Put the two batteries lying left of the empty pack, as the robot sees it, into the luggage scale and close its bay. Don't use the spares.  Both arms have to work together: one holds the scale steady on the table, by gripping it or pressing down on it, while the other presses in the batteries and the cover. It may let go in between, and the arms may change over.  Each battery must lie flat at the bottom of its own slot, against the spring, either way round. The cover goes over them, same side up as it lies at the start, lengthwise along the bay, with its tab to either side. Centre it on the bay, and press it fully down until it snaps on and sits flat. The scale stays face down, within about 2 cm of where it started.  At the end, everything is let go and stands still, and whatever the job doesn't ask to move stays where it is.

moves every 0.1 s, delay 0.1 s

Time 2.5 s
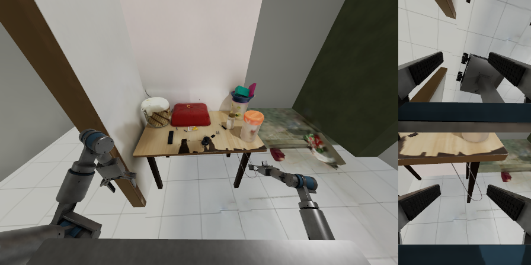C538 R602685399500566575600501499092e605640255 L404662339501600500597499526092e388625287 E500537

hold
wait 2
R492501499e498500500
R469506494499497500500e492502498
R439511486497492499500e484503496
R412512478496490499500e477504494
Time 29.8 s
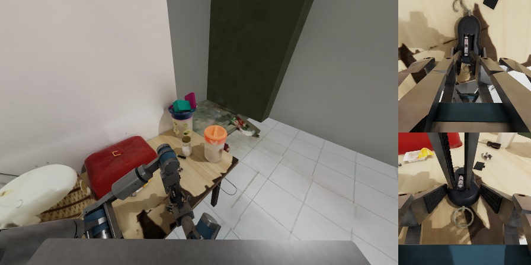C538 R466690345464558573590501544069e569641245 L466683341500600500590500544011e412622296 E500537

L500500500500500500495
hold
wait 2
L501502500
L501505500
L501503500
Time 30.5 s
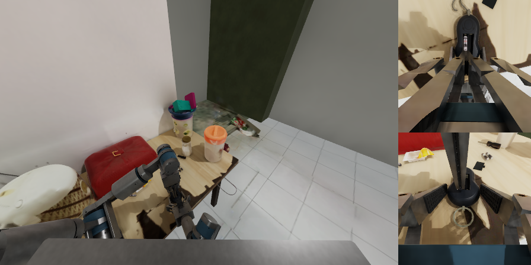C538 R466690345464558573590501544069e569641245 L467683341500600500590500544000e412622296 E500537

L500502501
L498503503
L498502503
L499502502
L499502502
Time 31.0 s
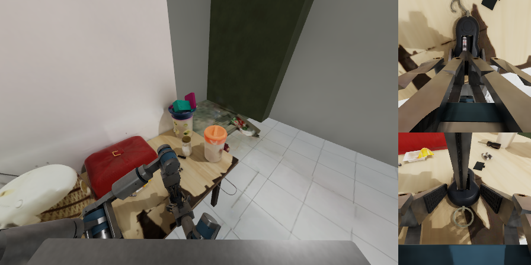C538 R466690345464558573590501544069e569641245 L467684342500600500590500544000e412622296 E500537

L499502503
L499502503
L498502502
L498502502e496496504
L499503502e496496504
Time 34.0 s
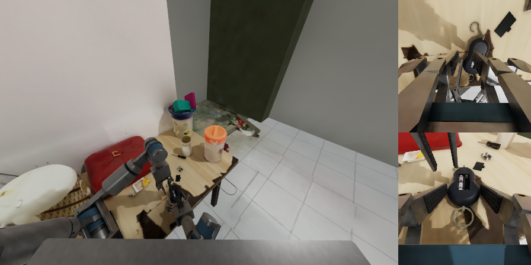C538 R466690346464558573590500544069e569640245 L453681347506600497575497566030e404623295 E500537

L430507505496467497500e472513478
L426505501497466498500e473511476
L427504497498468498500e475510476
L429503494499471499500e477509477
L439501493499476500500e482506481
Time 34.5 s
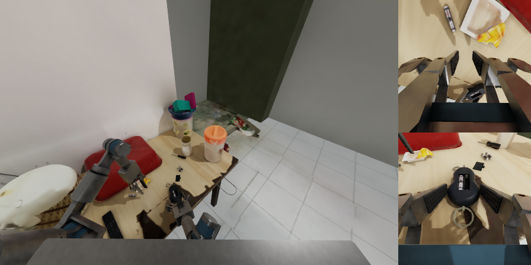C538 R466690346464558573590500544069e569640245 L416684349514599498523499597030e391629284 E500537

L454500492499482500500e487504486
L473500495500489500500e492502491
L490500498500496500500e497501496
hold
hold
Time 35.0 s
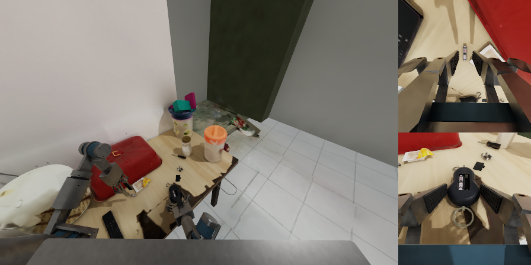C538 R466690346464558573590500544069e569640245 L399684346514599500500500600030e386630278 E500537

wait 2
L499504500500500500494
L499507499500500500494
L500507499500500500495
L500504500
L500504500
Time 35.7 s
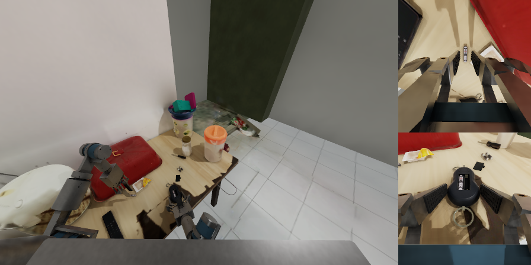C538 R466690346464558573590500544069e569640245 L399686346514599500500500600025e386631277 E500537

L500505500
L499505499
L500504499
L500504500
L500503500
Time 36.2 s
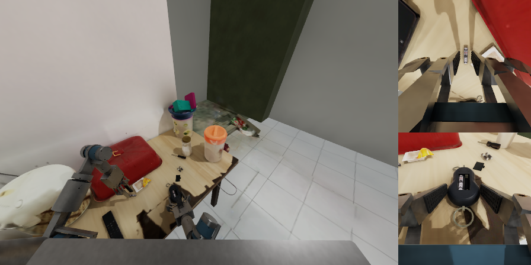C538 R466690346464558573590500544069e569640245 L399688346514599500500500600025e386631276 E500537

L500502499
L500503500
L499504500
L499504500
L500503499
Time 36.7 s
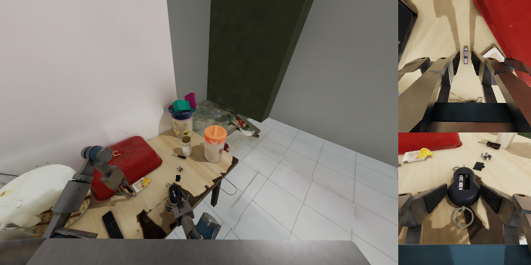C538 R466690346464558573590500544069e569640245 L399690346514599500500500600025e386632275 E500537

L500503499
L500504500
L500504500
L500503500
L500502500
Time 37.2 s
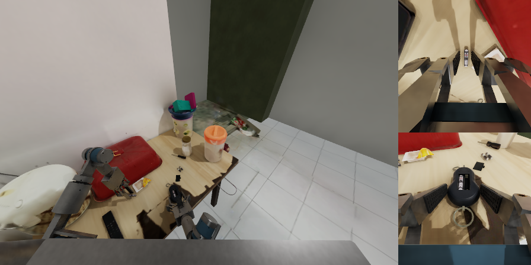C538 R466690346464558573590500544069e569640245 L399691345514599500499500600025e385632274 E500537

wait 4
L500501500
hold
L500501500500499500491
L500501500500499500491
L500500500500500500495
hold
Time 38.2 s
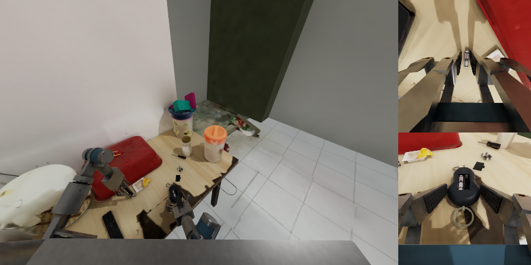C538 R466690346464558573590500544069e569640245 L399692345514599500499500600017e385632274 E500537

hold
hold
L500500501500500500484
L500501500500500500484
L500501500500500500494
L500500500500500500495
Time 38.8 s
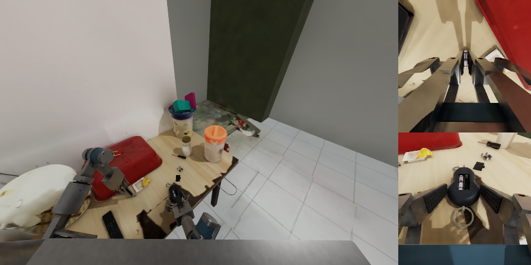C538 R466690346464558573590500544069e569640245 L399692346514599501499499600008e385632274 E500537

L500500500500500500493
L500500500500500500493
L500500500500500500493
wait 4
L500496500
L500493500
L500490500
L500488500
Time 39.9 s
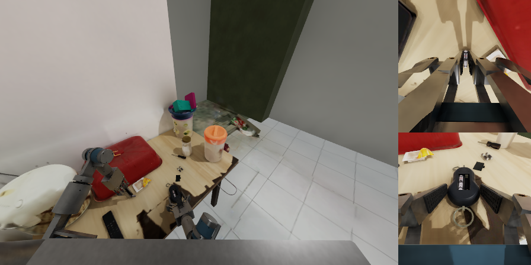C538 R466690346464558573590500544069e569640245 L399691345514599500499500600009e385632274 E500537

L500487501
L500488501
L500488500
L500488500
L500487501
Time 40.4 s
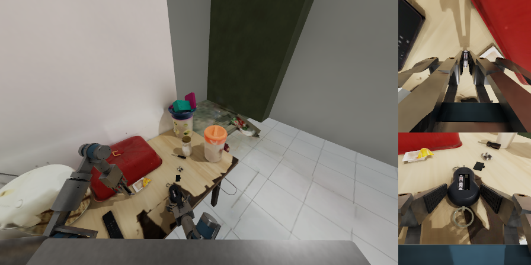C538 R466690346464558573590500544069e569640245 L399685345514599500500500600004e386631277 E500537

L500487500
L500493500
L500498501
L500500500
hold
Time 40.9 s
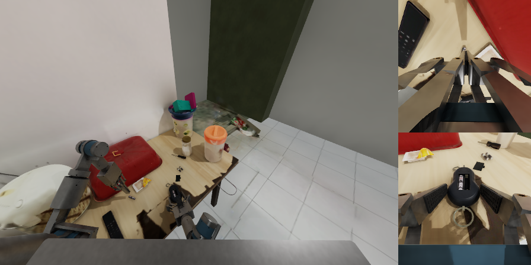C538 R466690346464558573590500544069e569640245 L399681345514599500500500600000e385630279 E500537

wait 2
L501501500500504500532
L501503499500508500532
L500503499500510500525
L500502499500507500507
L501503499500506500500
L501503499500509500500
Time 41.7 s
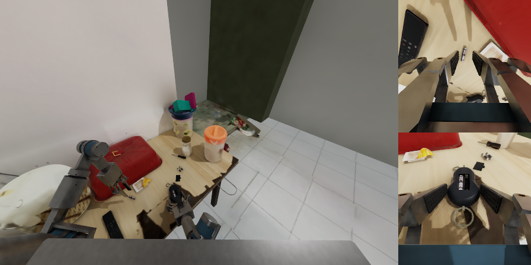C538 R466690346464558573590500544069e569640245 L399682344514599498513500599030e383629279 E500537

L501503499500509500500
L501503498500509500500
L501503499500509500500
L501503499500509500500
L501503499500510500500
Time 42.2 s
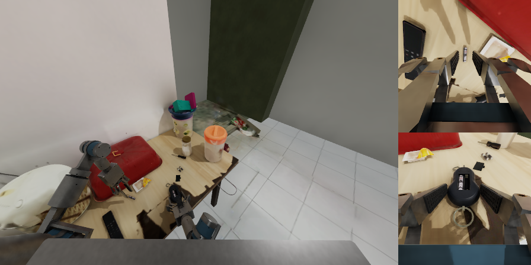C538 R466690346464558573590500544069e569640245 L399684343514599496529500596030e381628279 E500537

L500502499500506500500
hold
hold
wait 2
L500504500500500500494
L501507500500499500494
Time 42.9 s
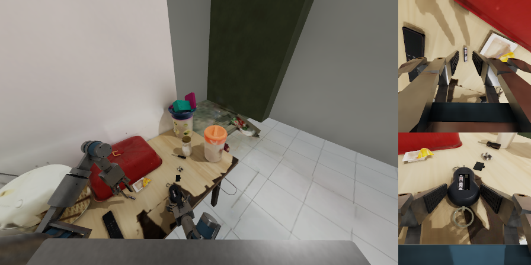C538 R466690346464558573590500544069e569640245 L399684344514599495536500593030e380628279 E500537

L501507499500499500495
L500505499
L500504500
L500505500500499500500
L500505500
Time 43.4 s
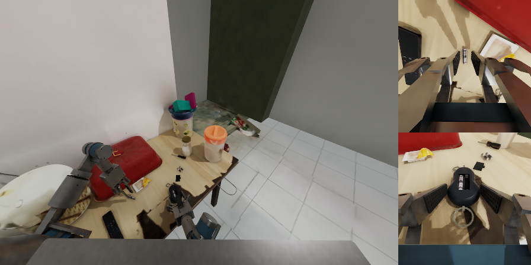C538 R466690346464558573590500544069e569640245 L399687344514599496535499594025e380628278 E500537

L500504500
L500504500500499500500
L500503499
L501503499
L501503500
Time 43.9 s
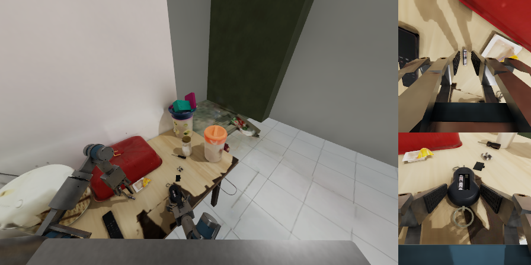C538 R466690346464558573590500544069e569640245 L399689344514599496534499594025e380629277 E500537

L500503500500499500500
L500504500
L500504500
hold
L500502500
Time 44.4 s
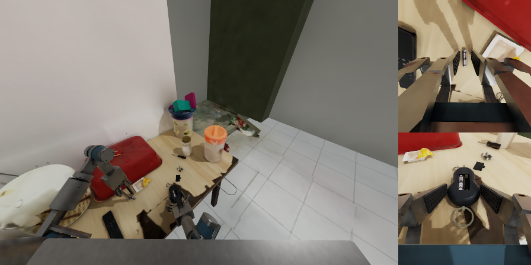C538 R466690346464558573590500544069e569640245 L400690344514599496533499594025e380630277 E500537

L500503500
L500504500
L500502500
L500501500
L500502500
